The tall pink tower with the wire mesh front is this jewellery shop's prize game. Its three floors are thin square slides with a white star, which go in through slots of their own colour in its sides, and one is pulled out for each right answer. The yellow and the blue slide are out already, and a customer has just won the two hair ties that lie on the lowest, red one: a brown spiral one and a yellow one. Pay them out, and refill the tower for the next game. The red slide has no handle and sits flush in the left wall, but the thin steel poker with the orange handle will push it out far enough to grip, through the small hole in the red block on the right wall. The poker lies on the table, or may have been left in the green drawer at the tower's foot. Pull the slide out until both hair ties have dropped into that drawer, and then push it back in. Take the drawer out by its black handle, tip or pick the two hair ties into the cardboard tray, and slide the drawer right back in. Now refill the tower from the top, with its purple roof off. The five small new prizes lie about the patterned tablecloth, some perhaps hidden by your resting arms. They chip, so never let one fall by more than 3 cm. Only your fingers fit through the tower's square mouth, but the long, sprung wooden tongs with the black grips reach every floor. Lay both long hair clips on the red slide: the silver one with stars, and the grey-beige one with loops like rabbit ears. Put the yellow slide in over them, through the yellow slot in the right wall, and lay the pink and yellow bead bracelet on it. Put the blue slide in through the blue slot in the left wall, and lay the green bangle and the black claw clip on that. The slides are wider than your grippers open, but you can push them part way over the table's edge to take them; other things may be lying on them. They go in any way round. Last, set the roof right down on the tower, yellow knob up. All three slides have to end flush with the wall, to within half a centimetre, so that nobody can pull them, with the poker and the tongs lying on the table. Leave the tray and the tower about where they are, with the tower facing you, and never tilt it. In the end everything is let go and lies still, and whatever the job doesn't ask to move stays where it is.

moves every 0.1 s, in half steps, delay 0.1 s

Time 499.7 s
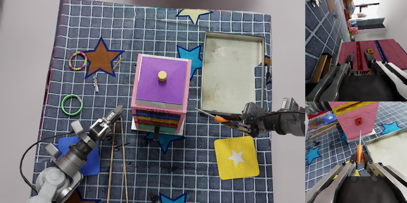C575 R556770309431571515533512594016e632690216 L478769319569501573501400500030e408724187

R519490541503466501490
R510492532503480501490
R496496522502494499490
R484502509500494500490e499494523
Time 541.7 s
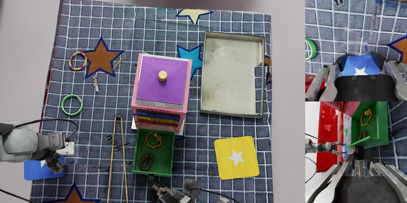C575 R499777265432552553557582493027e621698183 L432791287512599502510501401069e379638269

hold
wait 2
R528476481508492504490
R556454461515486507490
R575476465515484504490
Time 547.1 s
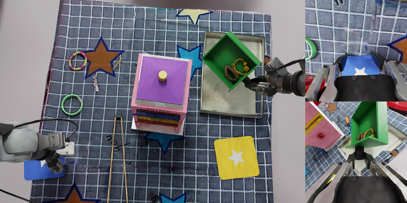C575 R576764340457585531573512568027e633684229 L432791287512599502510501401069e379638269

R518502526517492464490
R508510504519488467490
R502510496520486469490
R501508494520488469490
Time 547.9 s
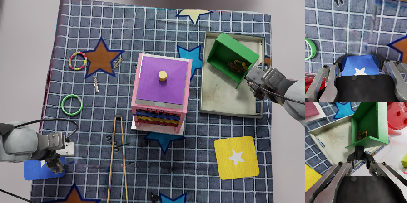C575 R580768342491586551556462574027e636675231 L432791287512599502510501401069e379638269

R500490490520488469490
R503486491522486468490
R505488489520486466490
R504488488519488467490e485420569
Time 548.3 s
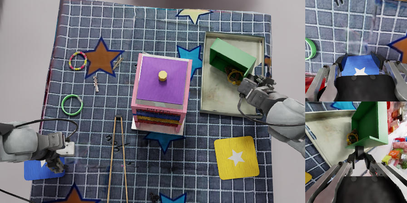C575 R581767339506576564536438570027e635662239 L432791287512599502510501401069e379638269

R506484488520486466490
R510482486520486466490
R509486484520486466490e451438595
R506486484520486466490e440452600
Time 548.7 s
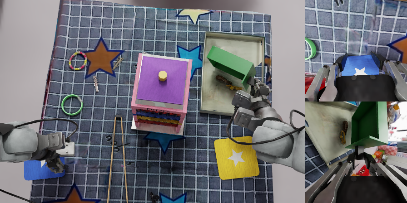C575 R582765338515564575516423562027e630651253 L432791287512599502510501401069e379638269

R509486482519486467490
R508488480519486467490
R507488483519488467490e420502592
R503498486510492479490e445502560
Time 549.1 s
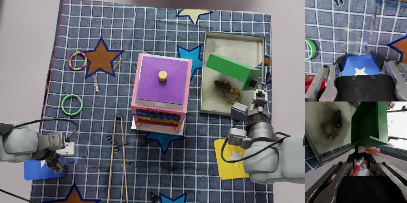C575 R583761334522546586489413549027e618646271 L432791287512599502510501401069e379638269

R501502497503496493490
R505498504
R502496506
R503496505
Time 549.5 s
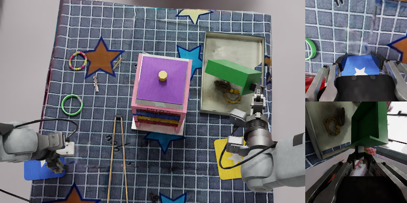C575 R583762333521545587486414548027e613644276 L432791287512599502510501401069e379638269

R503496505
R502494506
R503494508
R503496505
R503496505
R502494506
R503494508
R505496507
R502494513494506512490
R499494520486510525490
R496480529486512529490e483416497
R501482529483512529490e478416496
R499482530485510527490
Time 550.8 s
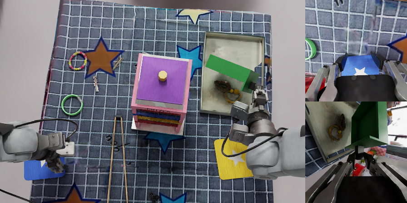C575 R581763334516562577508421561027e613634274 L432791287512599502510501401069e379638269

R504482531485514527490
R506486530485514527490
R506486533486514529490
R508490529486516529490
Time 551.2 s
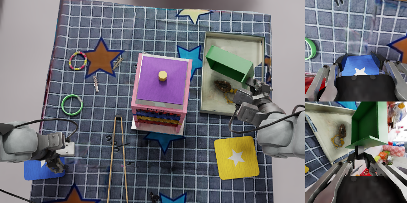C575 R580763336509574567527433570027e614624269 L432791287512599502510501401069e379638269

R509490530486514529490
R506492530486514529490
R510492532485516527490
R506490530486514529490
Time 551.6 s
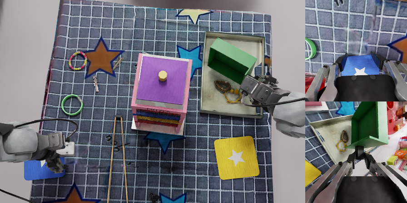C575 R579764338497584555547453575027e618622263 L432791287512599502510501401069e379638269

R507486531486514529490
R509484528483516529490
R509480530486514529490
R509476530486514529490
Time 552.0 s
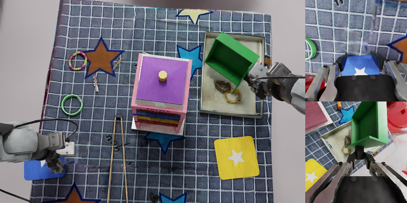C575 R578763340482589543562476575027e621623259 L432791287512599502510501401069e379638269

R510478525485516527490
R505480518485516527490e519524485
R502482510486518529490e522528482
R494488485498520521490
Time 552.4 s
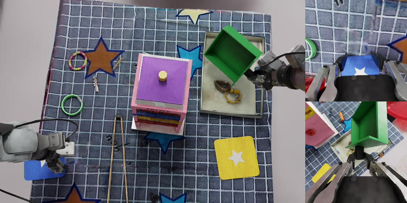C575 R576759341465588533573504569027e625627255 L432791287512599502510501401069e379638269

R484496460507520510490
R466498441506518508490
R473494465503508505490
R481494477504506502490e520516462
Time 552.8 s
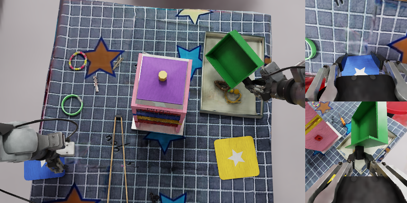C575 R572759332464585539580506560027e631630245 L432791287512599502510501401069e379638269

R488496479509508499490e522522458
R481498472507508500490
R482496478506506501490
R489496484506504501490
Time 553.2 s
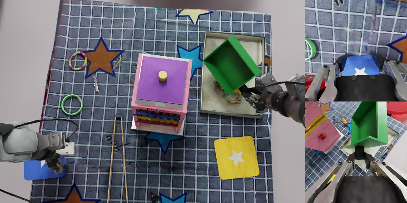C575 R571759328467583544582502557027e634633240 L432791287512599502510501401069e379638269

R494498487503504501490
R494496492503504501490
R495496493504506499490
R496498491504506499490
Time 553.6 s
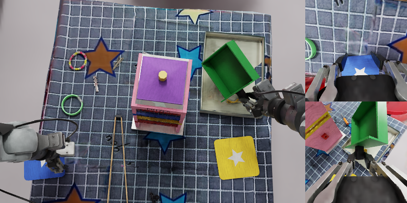C575 R569759325468583547584501555027e635634236 L432791287512599502510501401069e379638269

R493498490
R498496497
R501494504e505510487
R505496507e505508489
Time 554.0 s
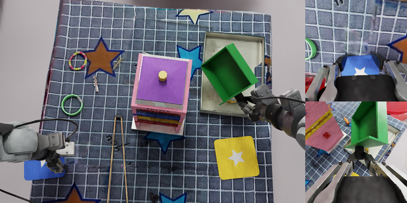C575 R568760322469582548584501554027e636635234 L432791287512599502510501401069e379638269

R503496508
R502496506
R503496505
R503498505
R505498507
R505498507
R505498507
R505496507
R505496507
R505498507
R505498507
R491500480507508500490
R479502452512514499490
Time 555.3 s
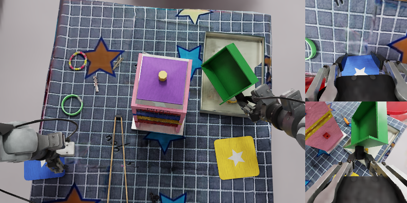C575 R568759322472581551586498551027e637638231 L432791287512599502510501401069e379638269

R460506425510514500490
R470500453508508502490
R470500453507508503490e509540453
R476502448510514500490
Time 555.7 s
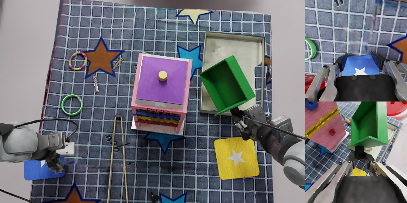C575 R564760312476578558589495545027e639644223 L432791287512599502510501401069e379638269

R464508427509514503490
R473506448504508502490e501518484
R477510446502506503490
R481506445511508502490
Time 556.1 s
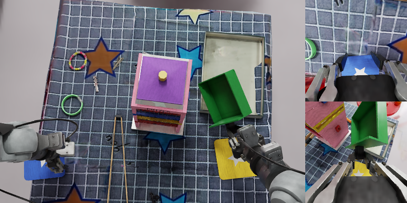C575 R559761302481573566593492536027e640650219 L432791287512599502510501401069e379638269

R475516422507510503490
R481516440
R480514443501500504490e498514521
R486508441509504506490
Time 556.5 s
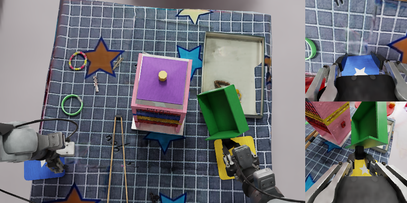C575 R555762291482568571594492532027e639652226 L432791287512599502510501401069e379638269

R485520423506506505490
R487518443
R493520444499498506490e500520490
R498516441505496507490e505520475
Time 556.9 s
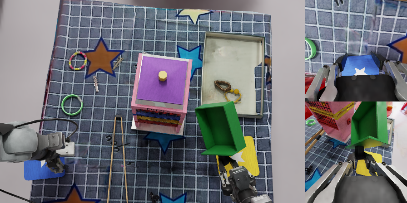C575 R552764279481565574595495530027e638656231 L432791287512599502510501401069e379638269

R505526426503496508490
R506520449
R500522451497498509490
R484518443496494519490
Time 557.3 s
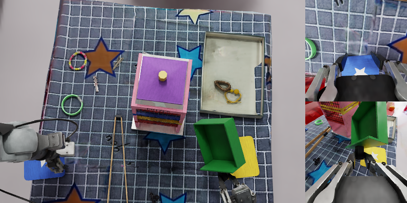C575 R550767267473561575595502532027e639661228 L432791287512599502510501401069e379638269

R486526434495494518490e502518482
R471524447492496523490e499524488
R455520460484500530490
R442512479480500531490
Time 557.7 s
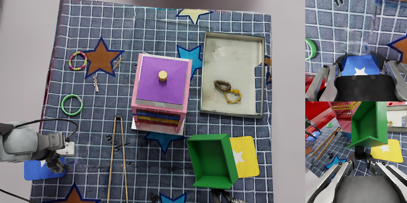C575 R545770257462560570592519534027e638664227 L432791287512599502510501401069e379638269

R437508490480502531490e497518499
R431502502480504531490e500518486
R434502507479506529490
R428496511479504529490
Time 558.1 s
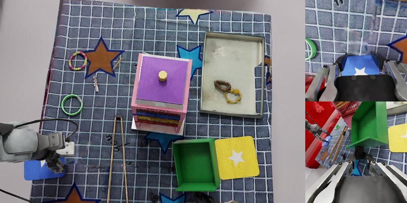C575 R530772255448561560585547525027e637670230 L432791287512599502510501401069e379638269

R427496514479504529490
R427494517480504531490e492528503
R427496517480504531490e493532493
R440500515479506526490
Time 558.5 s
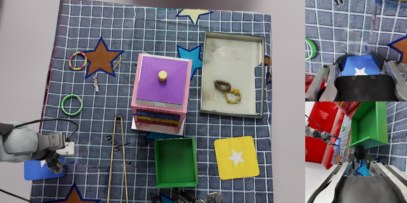C575 R515772257437558552572568512027e635676234 L432791287512599502510501401069e379638269

R446500513483504521490
R456500511488502518490e494526492
R477500506494500509490e502516474
R491510511496502505490
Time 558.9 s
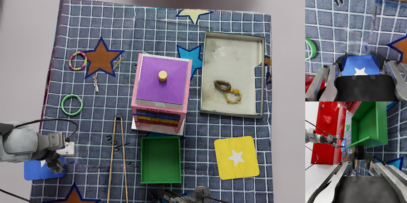C575 R506771258431554548563577504027e633681235 L432791287512599502510501401069e379638269

R490514514495502506490
R487514516496500505490
R490510514498500504490e498514487
R491508511498500504490e500514478
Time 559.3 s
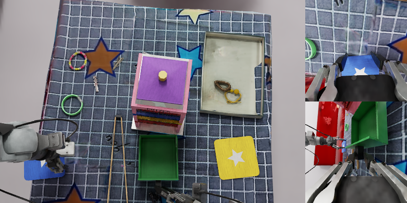C575 R503774261429553546560580501027e632684234 L432791287512599502510501401069e379638269

R495510511498502504490
R494510512498502504490
R491510511
R495506506
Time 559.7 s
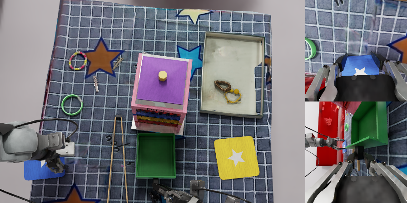C575 R502775262428552546558581499027e632686232 L432791287512599502510501401069e379638269

Re503504486
Re503502483
R504502502
R504502502
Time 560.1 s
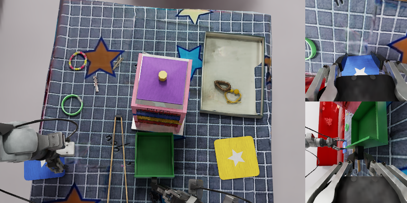C575 R501775263428551546558582499027e632687231 L432791287512599502510501401069e379638269

hold
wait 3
R503502508498500501490
R505502514
R508498521
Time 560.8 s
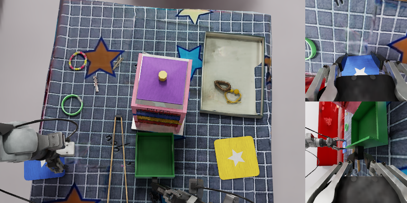C575 R502776263428552545557582498027e632686230 L432791287512599502510501401069e379638269

R506496523502500503490
R510498518
R515502514500504500490e506496481
R506502513500508500490e502506482
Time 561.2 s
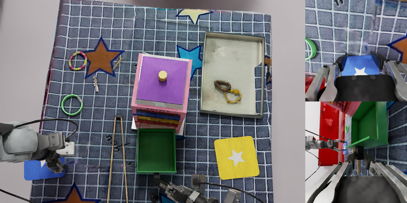C575 R504776267427551546556583498027e632686230 L432791287512599502510501401069e379638269

R495500511500508500490
R494502512500508500490
R492500513500508500490
R490500514500508500490
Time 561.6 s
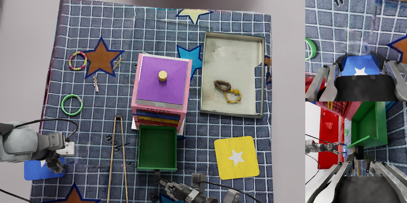C575 R503776269430551550556583495027e632688228 L432791287512599502510501401069e379638269

R490500514500508500490
R492498510e497514485
R491498508500504500490e496514481
R490498510500506500490
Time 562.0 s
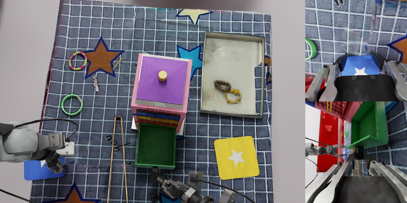C575 R502776271432551553557582493027e630691228 L432791287512599502510501401069e379638269

R490498507
R492496503
R496498501
R496498501
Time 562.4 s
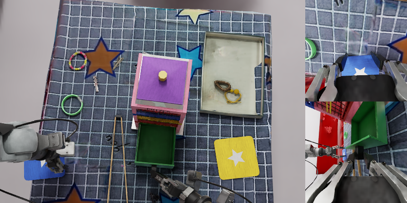C575 R501776272433551554556582492027e630692228 L432791287512599502510501401069e379638269

R498498501
R498498501
R498498501
R497498499
R497498499
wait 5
R501500526500504500490
R503504554502506499490
R510504574503504498490
R512506577e499504498
R514504576e499506496
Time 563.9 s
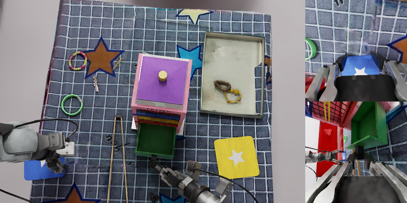C575 R501777283434551556556582491027e629693229 L432791287512599502510501401069e379638269

R514506566
R510506546
R510504539
R510504535
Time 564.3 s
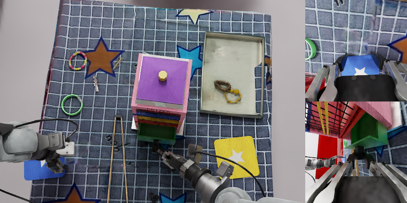C575 R503778293435551556556582491027e628694230 L432791287512599502510501401069e379638269

R508504533
R507504527
R506504523
R507504517
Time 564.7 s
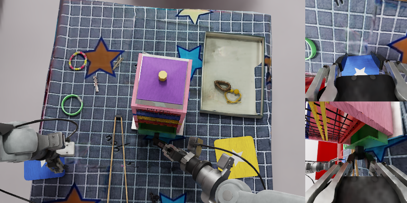C575 R503778298435551556556582491027e628694231 L432791287512599502510501401069e379638269

R507504517
R507504517
R507504517
R507504517
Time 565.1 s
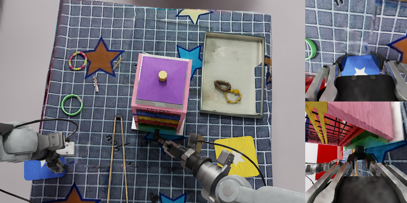C575 R504778300435551556556582491027e628694232 L432791287512599502510501401069e379638269

R506502513
R505502507
R505502504
R505502504
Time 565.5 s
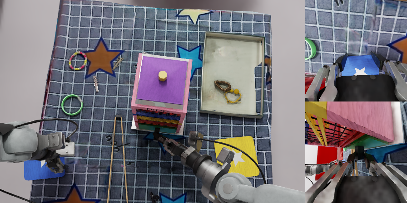C575 R504778301435551556556582491027e628694232 L432791287512599502510501401069e378638269

R505502504
R505502504
R505502504
R505502504
R505502504
R504502502
R504502502
R504502502
R504502502
R503502501
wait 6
R503502501502500499524 L508472504502494499493
R503502501502500499524 L518444509502488499493
R499502498500500500521 L520454508502492499494
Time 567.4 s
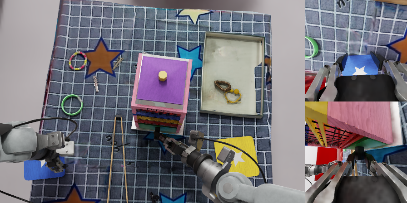C575 R505778302435551557557582492036e628694232 L433787287512599502513501401066e377637267

R493498493498498501507 L524478517504482499500
R493498493 L529490524507466500500
R511484478 L536492524508466497500
R531466461 L535494519506468498500e507512514
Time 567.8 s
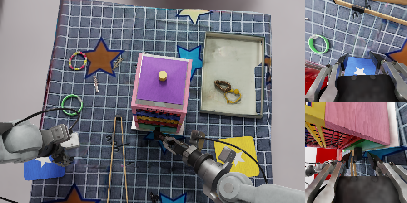C575 R507778302436551558557581491049e629692231 L438782292511599510534505406062e375637264

R524470461501498502500 L524496513504478499500e517498527
R523466467509486503500 L526496513502478499500
R533456470516476506500 L527496515502468499500
R535472483511484502500 L526496513504480499500
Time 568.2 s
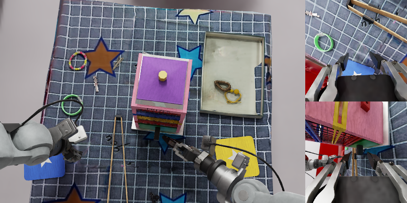C575 R514771296432547556556583499049e634684226 L442781295509599514551507414062e377639267

R529476492516482501500 L530496508502478499500e521504530
R529464489523472506500 L534494510502466499500e526506538
R548466496524472503500 L541492513502466499500
R548466499526474502500 L543494506499466496500
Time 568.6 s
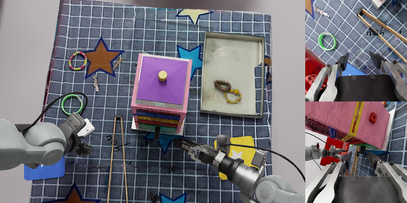C575 R522763294421536549552582523049e637674222 L448780298505598517571508431062e380642272

R544460504527474501500 L545492508498464497500
R544460504526472499500 L544492504496464498500
R542452512527472496500 L549492505495464496500
R540450516527474496500 L547494501493464497500
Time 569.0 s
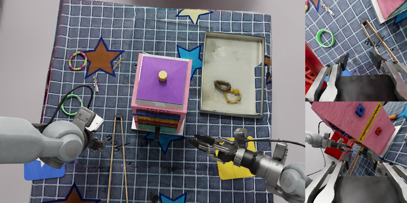C575 R530755294413528540545576546049e639669220 L455779298503599516587505450062e384646277

R536442521528476495500 L547492504492466498500
R535444522529478492500 L546492502490466500500
R520462518517486496500 L529496507494480499500
R515462519515488494500 L529496507494482499500e514522512
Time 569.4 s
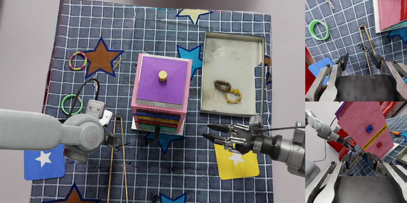C575 R538744297408525531539563567049e639664218 L463777298500600509596502473062e390650284

R517450517521482492500 L532496500490472500500e517528515
R518454522520486494500 L532494504493478500500
R512454524519488492500 L531496506493478500500
R507446524522484490500 L536496502490472500500
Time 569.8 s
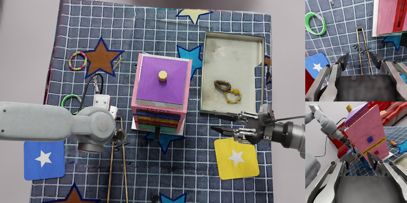C575 R542735301407527524535550579049e640662218 L469776297499600502600501492062e394654287

R503450525519488492500 L528496505493480500500e508536504
R493454525519488492500 L512498506497492499500e493536493
R484448526522484490500 L504502499
R480448524519486492500
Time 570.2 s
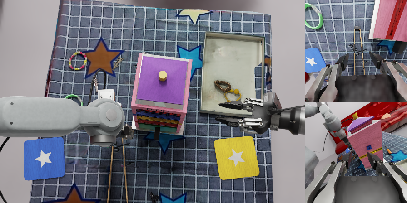C575 R543725307407531520531534589049e640661219 L473776297499600498600501501062e395659287

R466452521517486493500
R456454524520486491500e495522521 Le490526490
R452448526520486491500e494524523 Le488530486
R449454521516488491500 L503500498
